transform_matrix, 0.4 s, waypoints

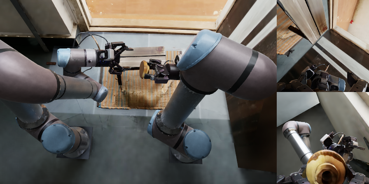R 312 -52 416, -9 96 26, 88 20 -43, 82. L 380 2 389, 22 -90 -37, 69 -12 72, 87. Camera -49 -50 1170, 32 2 -95, 4 -100 0
right matrix: 0.461 0.883 -0.090 0.312 -0.194 0.200 0.960 -0.052 0.866 -0.425 0.264 0.416; gripper: 0.082
left matrix: 0.692 0.688 0.219 0.380 0.409 -0.122 -0.904 0.002 -0.595 0.715 -0.366 0.389; gripper: 0.087

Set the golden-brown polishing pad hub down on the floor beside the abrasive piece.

right matrix: 0.461 0.883 -0.090 0.312 -0.194 0.200 0.961 -0.052 0.866 -0.426 0.263 0.416; gripper: 0.042
left matrix: 0.748 0.658 0.089 0.305 0.235 -0.138 -0.962 -0.018 -0.621 0.740 -0.258 0.425; gripper: 0.088
